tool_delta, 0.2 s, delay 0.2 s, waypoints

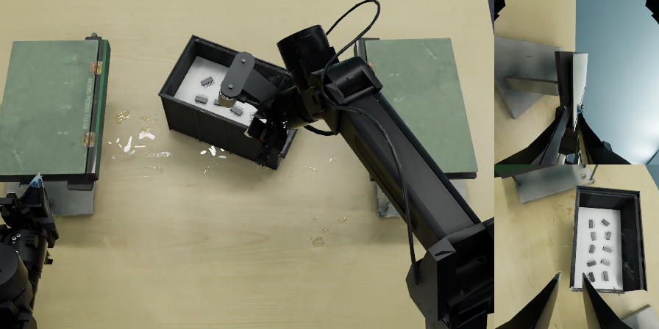R 9 814 431, -51 83 20, 39 2 92, 30. L -315 824 329, -3 23 97, 0 -97 23, 18. Camera 958, 0 91 41, 100 1 0

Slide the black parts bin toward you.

R500502526499500501496 L500500500500499500499
